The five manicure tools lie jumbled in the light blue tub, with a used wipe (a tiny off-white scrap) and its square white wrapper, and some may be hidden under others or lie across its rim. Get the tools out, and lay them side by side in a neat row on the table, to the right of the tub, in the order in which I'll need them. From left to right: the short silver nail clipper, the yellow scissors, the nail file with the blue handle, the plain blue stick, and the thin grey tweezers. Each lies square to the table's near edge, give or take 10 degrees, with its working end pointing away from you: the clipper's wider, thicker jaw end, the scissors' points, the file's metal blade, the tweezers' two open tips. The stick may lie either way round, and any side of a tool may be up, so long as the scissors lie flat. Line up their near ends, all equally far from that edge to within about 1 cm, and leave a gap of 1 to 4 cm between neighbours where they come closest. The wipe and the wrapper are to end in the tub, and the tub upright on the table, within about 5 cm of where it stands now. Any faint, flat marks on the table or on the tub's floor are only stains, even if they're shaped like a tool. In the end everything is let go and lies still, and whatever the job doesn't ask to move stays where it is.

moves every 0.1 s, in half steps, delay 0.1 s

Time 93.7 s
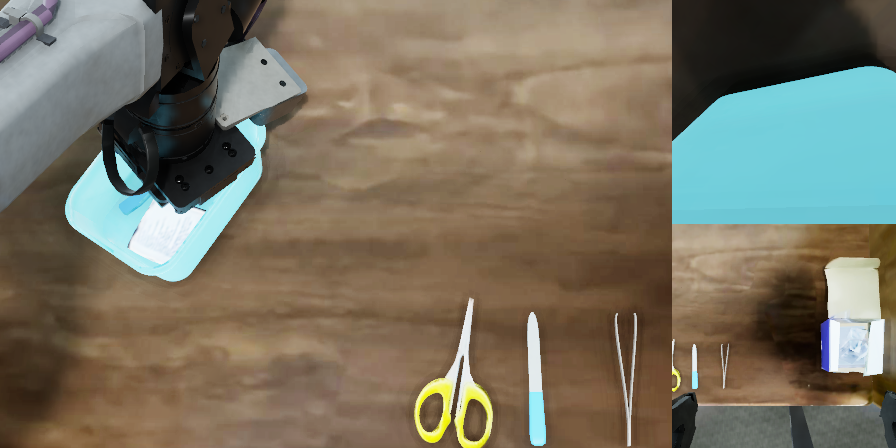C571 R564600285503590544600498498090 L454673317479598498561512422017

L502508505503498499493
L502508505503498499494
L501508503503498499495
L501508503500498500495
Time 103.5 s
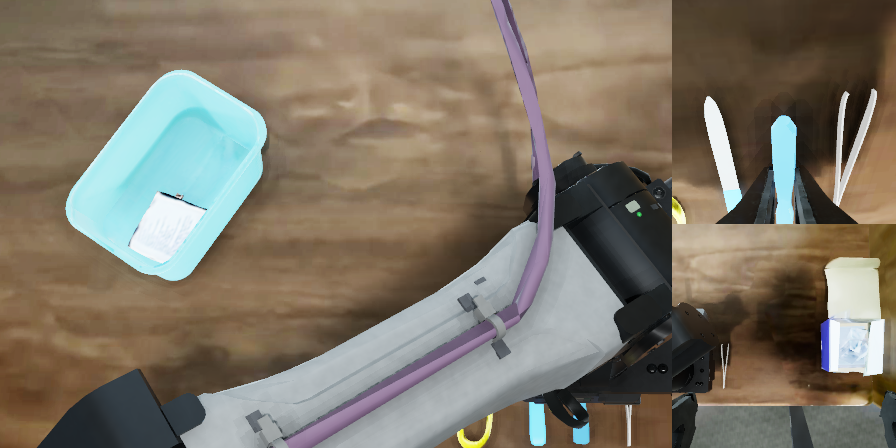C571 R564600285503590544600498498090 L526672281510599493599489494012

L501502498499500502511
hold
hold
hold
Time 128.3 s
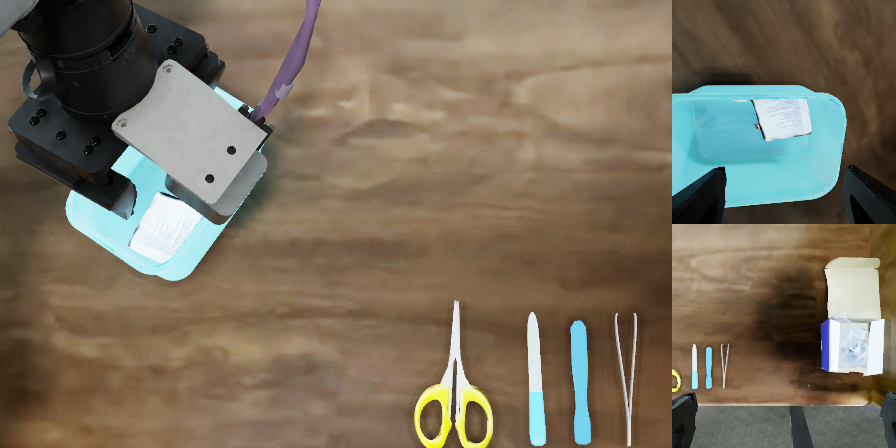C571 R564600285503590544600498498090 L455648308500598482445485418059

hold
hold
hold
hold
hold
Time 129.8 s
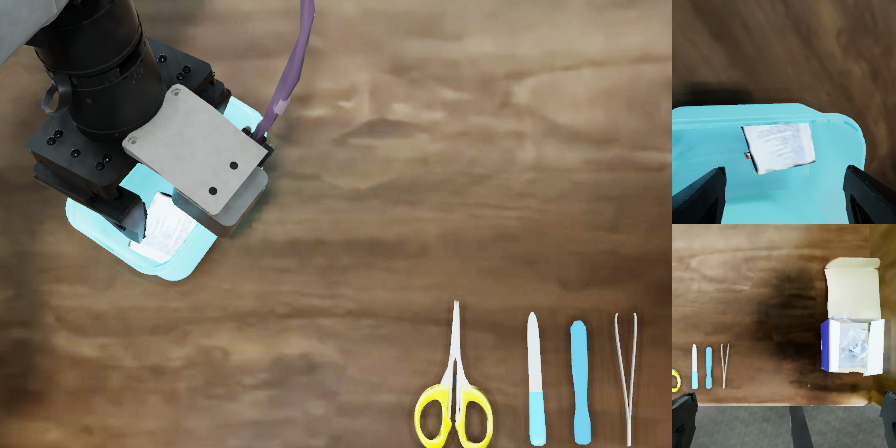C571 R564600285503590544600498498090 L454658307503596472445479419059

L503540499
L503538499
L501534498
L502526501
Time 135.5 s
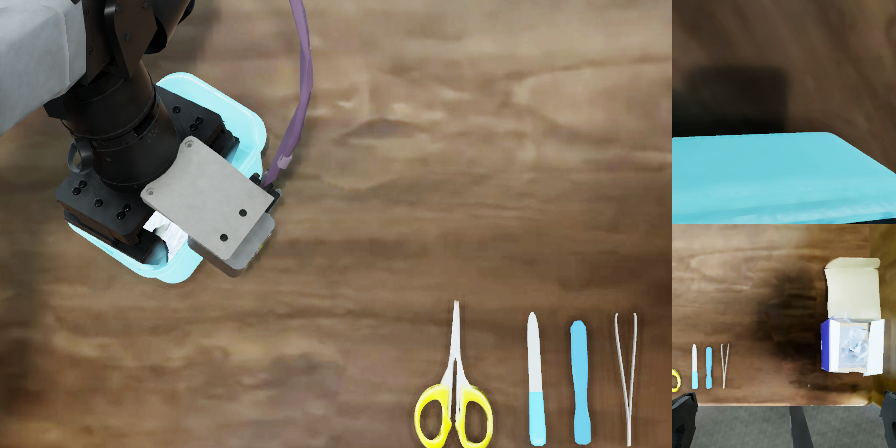C571 R564600285503590544600498498090 L454672306507597477444485419054

L493474523521504507500
L494472533528506508500
L497474546536508505500
L500474556542510501500
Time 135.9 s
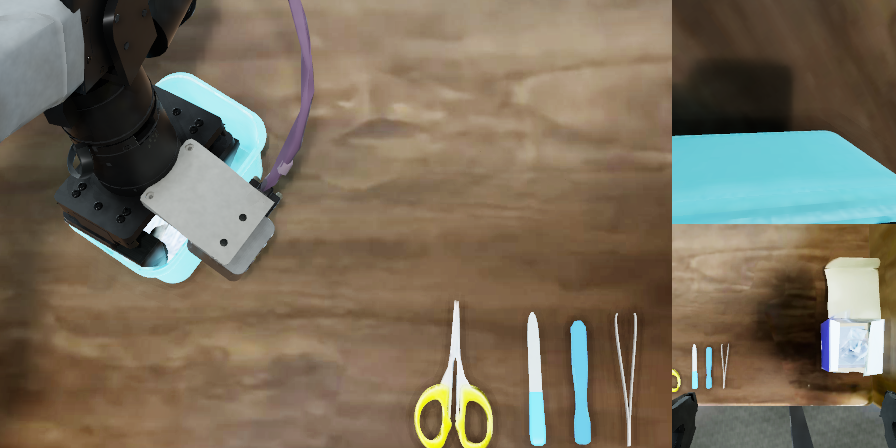C571 R564600285503590544600498498090 L454672306506598480443487419054

L501474555538508500500
L505478559539508498500
L506482562538506497500
L510484564538506497500
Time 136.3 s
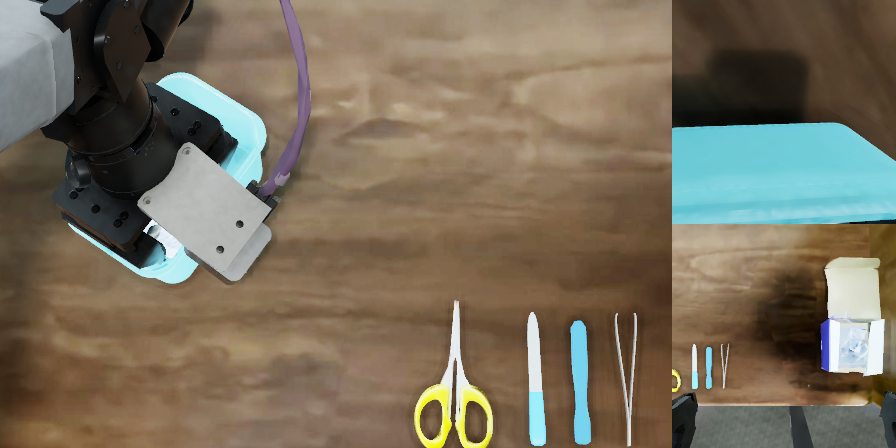C571 R564600285503590544600498498090 L454672307506599488441494420054

L510484564535506498500
L513488563535506498500
L513492563533506497500
L516496565533506497500
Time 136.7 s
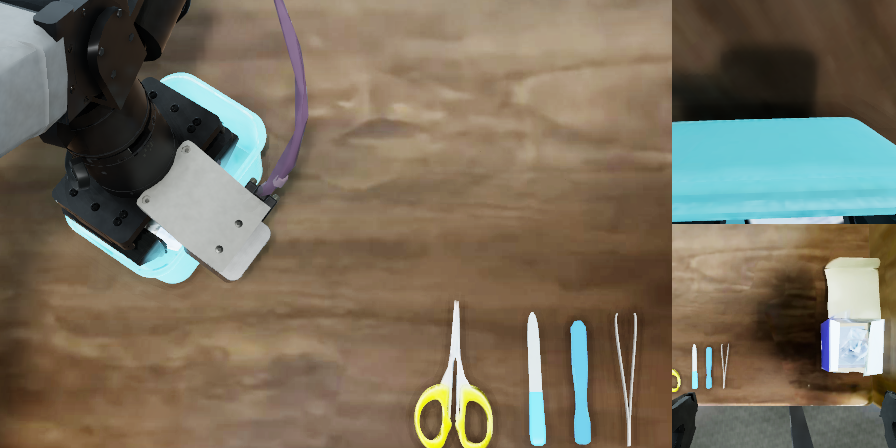C571 R564600285503590544600498498090 L454672309507599492440498420054

L517500567535506498500
L518500566533504497500
L516498565533504497500
L516498565530504498500
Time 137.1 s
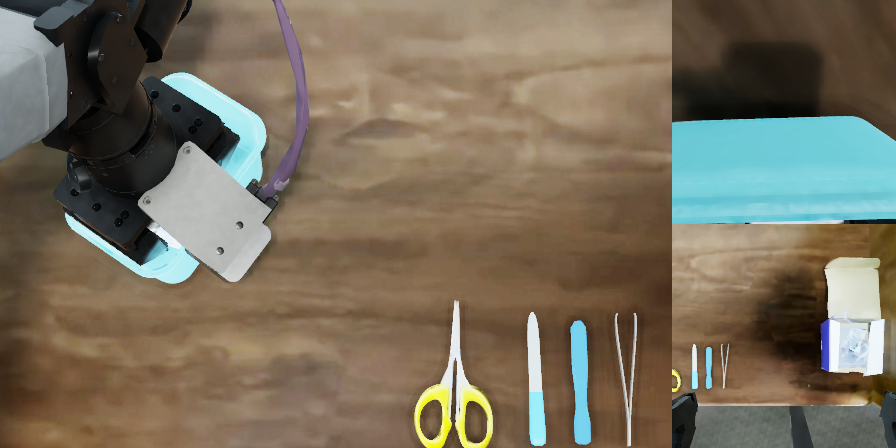C571 R564600285503590544600498498090 L454672309507600494439500421054

L515498562530504498500
L514498557528504499500
L509498543521502499500
L506496532515502501500
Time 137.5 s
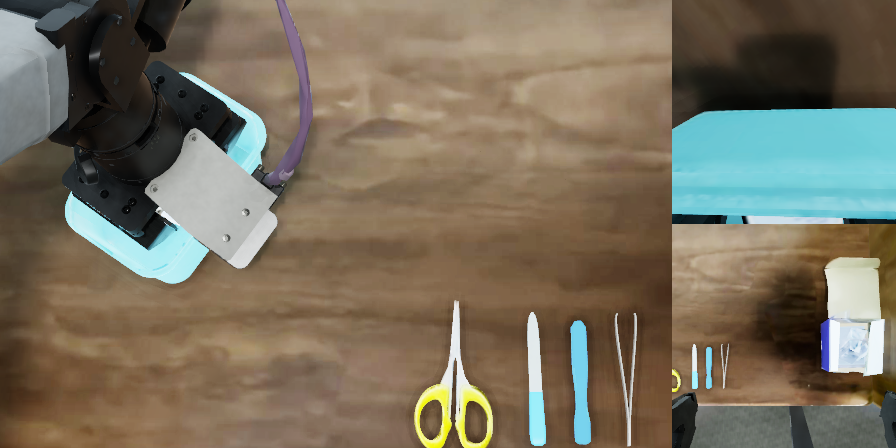C571 R564600285503590544600498498090 L456672313509600501438506421054

L505496530515502501500
L504498527512502502500
L504498527512502502500
L503498524512502502500
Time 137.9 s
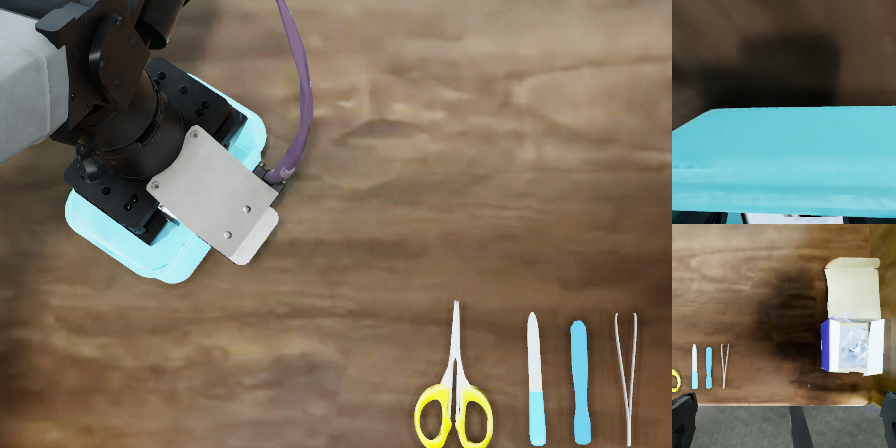C571 R564600285503590544600498498090 L456672314509600502438507422054

L503498524512502502500
L503498524512502502500
L503496524512500502500
L503496524512500502500
L504496522512500502500
L503496524512500502500
L503496524512500502500
L503496524512500502500
L504496522512500502500
L502494519510500503500
L500492513507500504500
L500492513507500504514
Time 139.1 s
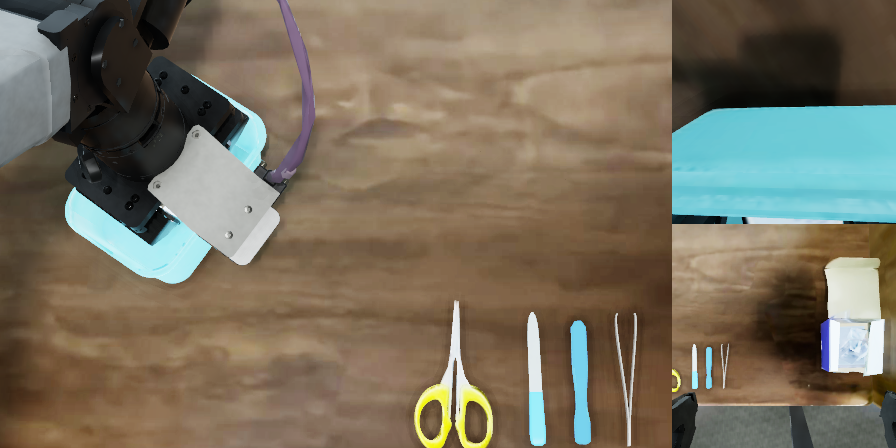C571 R564600285503590544600498498090 L456672314509600503438508422054

L499492515507500504509
L500492513505500503500
L499492506
L498490504
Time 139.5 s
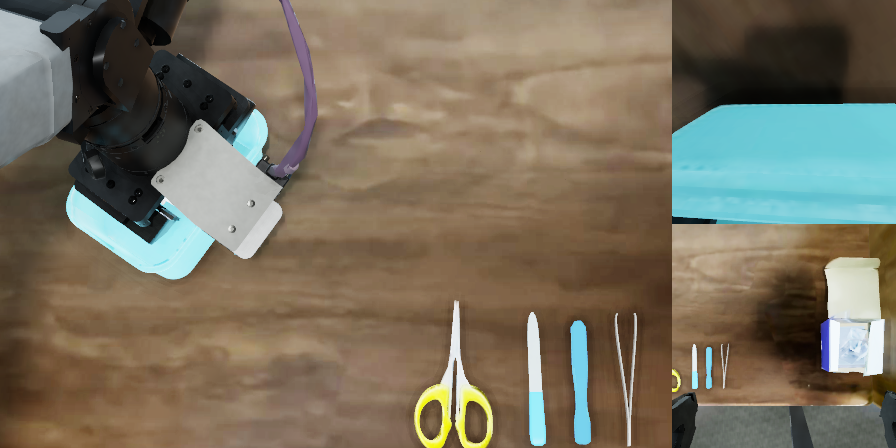C571 R564600285503590544600498498090 L456673316509599505438510422063

L498490504
L498490504
L496464503502494505500
L496442500498486508500
L495418497496478512500
L495400497496474512500
L489398490494470512500
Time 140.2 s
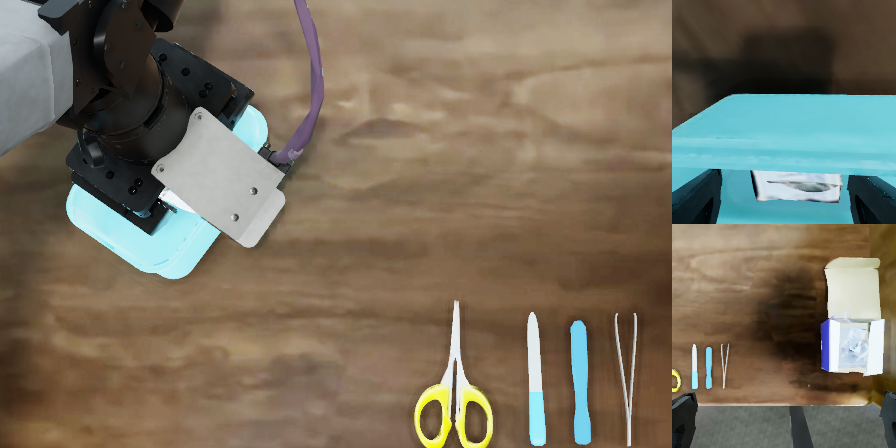C571 R564600285503590544600498498090 L457668317507600505441508420063

L485398481492468512500
L482408477493460510500
L483420476494456511500
L484434474496448507495
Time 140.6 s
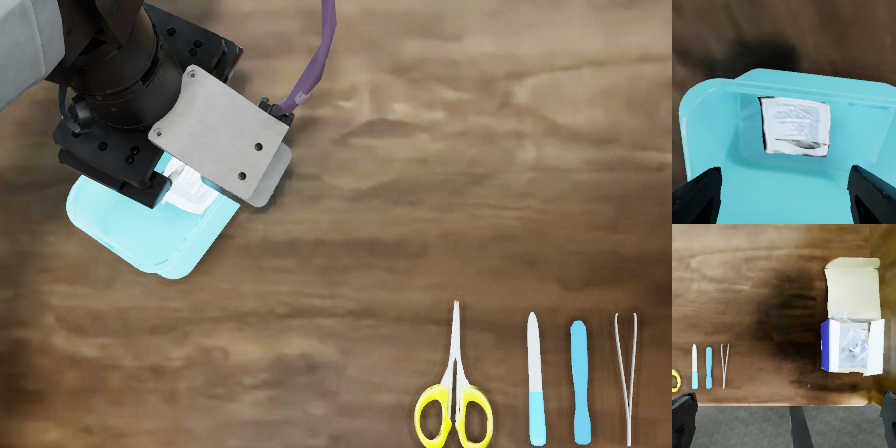C571 R564600285503590544600498498090 L456659317503600502453503412063

L487436477500444504495
L489438483504440502494
L488436485506438501494
L488436485506438501494
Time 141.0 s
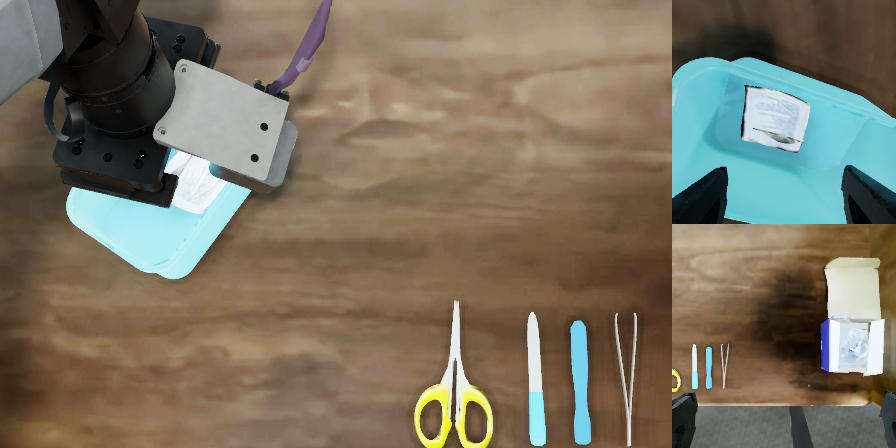C571 R564600285503590544600498498090 L456657314500600499475499403056

L487442482504436500494
L485446481504436502494
L486448479502436501494
L485448481504436502494
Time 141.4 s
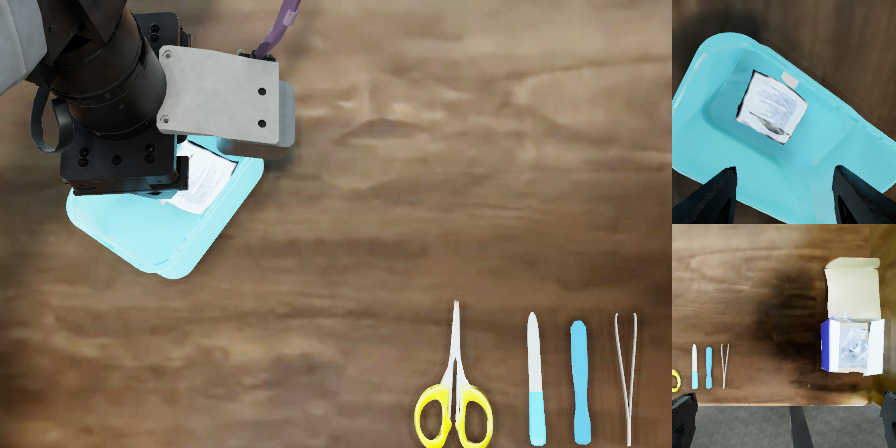C571 R564600285503590544600498498090 L456654313501600499503499400047

L485446481504436500494
L485446481504436500494
L485446481504436500494
L485446481504436500494
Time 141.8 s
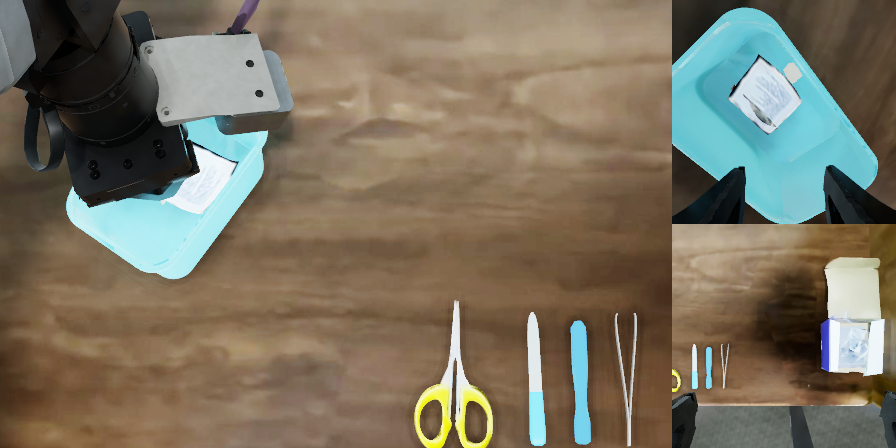C571 R564600285503590544600498498090 L455653311501600499530499405038

L485446481504436500494
L485446481504436500494
L484448483504436500494
L485450481504436500494
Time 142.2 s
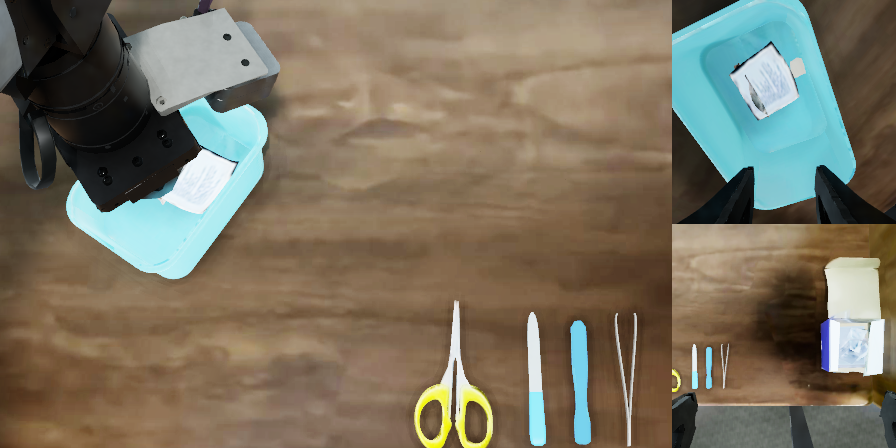C571 R564600285503590544600498498090 L455651310501600499555498416029

L485452481504434500494
L488460485504442500494
L488468489504448500500
L488476492504454500500
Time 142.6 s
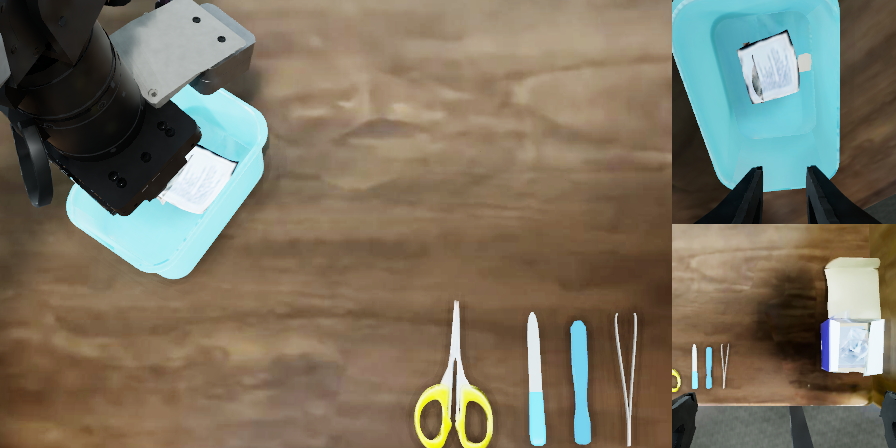C571 R564600285503590544600498498090 L455650308501600498575498434021

L491474495506462501500
L493468501509472500500
L495464506512482499500
L493464505512488499500
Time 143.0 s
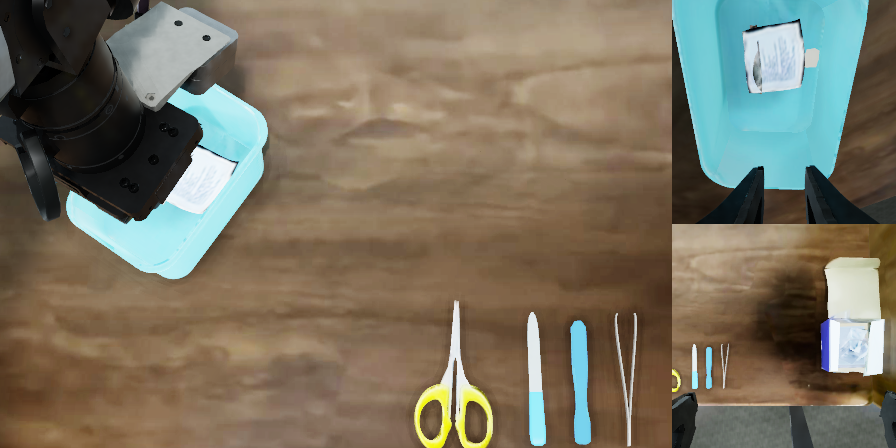C571 R564600285503590544600498498090 L454652307501600496584497446020

L494462503510492498500
L494460503510494498500
L494458503512494499500
L494458503510494498500
L494458503510494498500
L494458503509494500500
L494458503509494500500
L494458503510494498500
L494458503510494498500
L494458503509494500500
L500500500500500500500
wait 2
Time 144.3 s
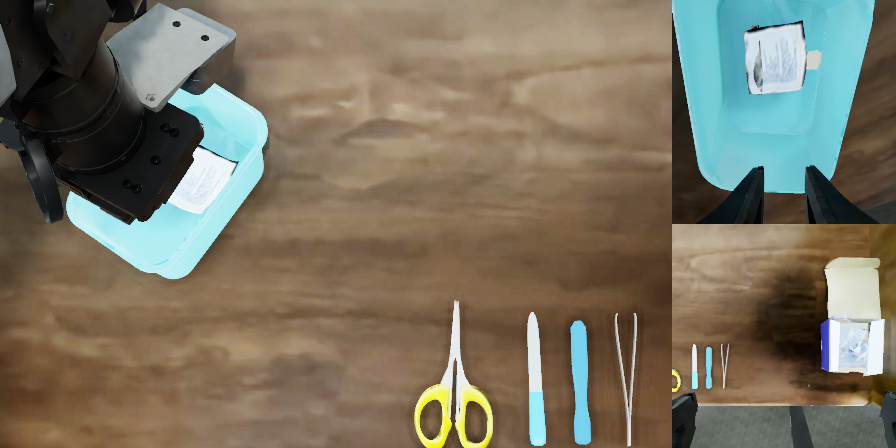C571 R564600285503590544600498498090 L455653307501600496585497447020

L498494499
L497490501
L497490501
L497490501
L498488504504484502539
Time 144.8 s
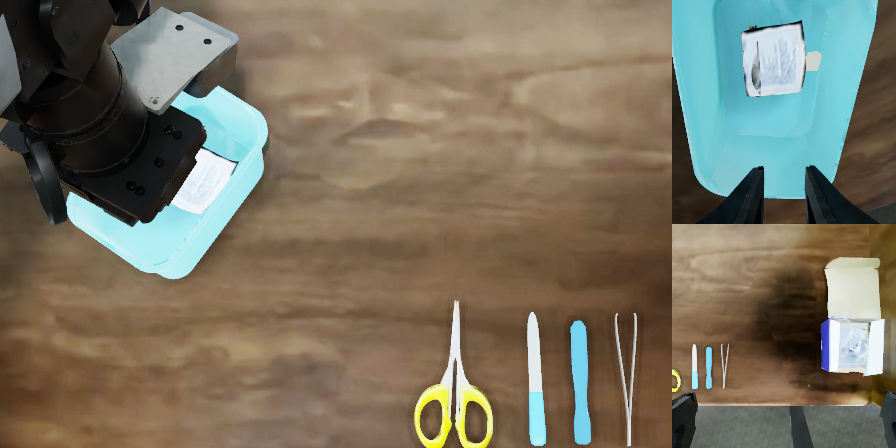C571 R564600285503590544600498498090 L455654307501600496585497447020

L498486508504468502539
L498486512505454503521
L496484516506446505500
L497482519508442506500
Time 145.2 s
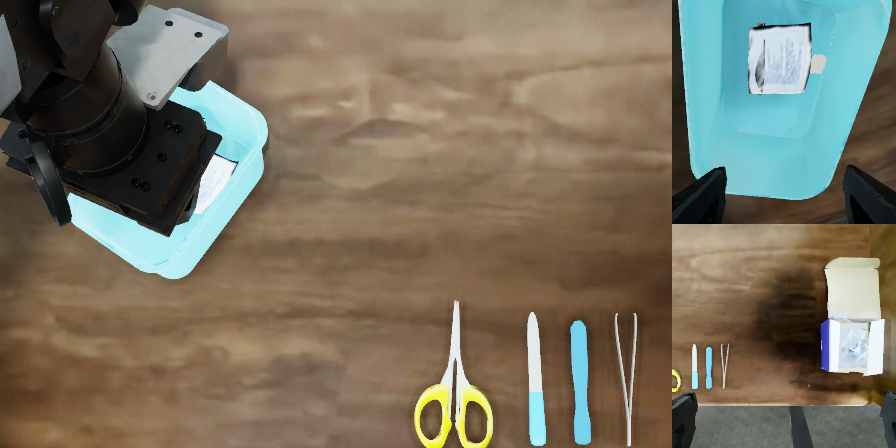C571 R564600285503590544600498498090 L455654308501600496591497458059

L497480523511440506500
L495480522511440506500
L495480522511440506500
L496478525512438506500
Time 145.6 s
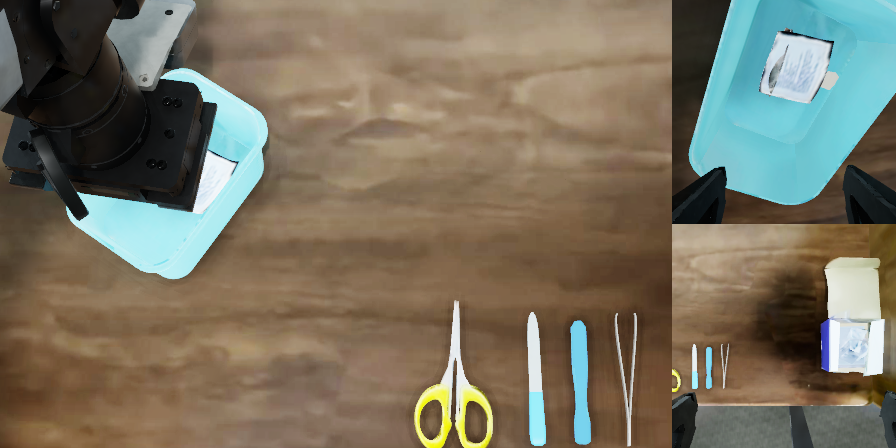C571 R564600285503590544600498498090 L455653309501600498599499483059

L495480527512438506500
L496480525512438506500
L496482525512440506500
L497480523512440506500
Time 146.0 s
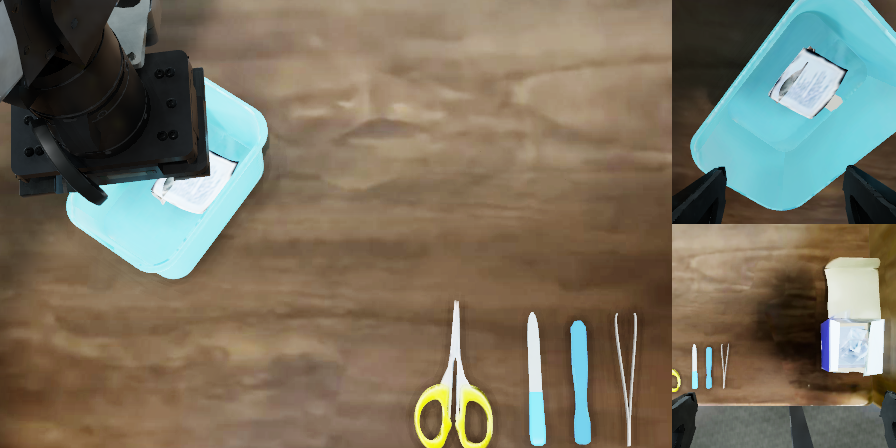C571 R564600285503590544600498498090 L455652312500600500599500510059

L496480525512440506500
L496480525513440505500
L495480522513440505500
L495480522513440505500
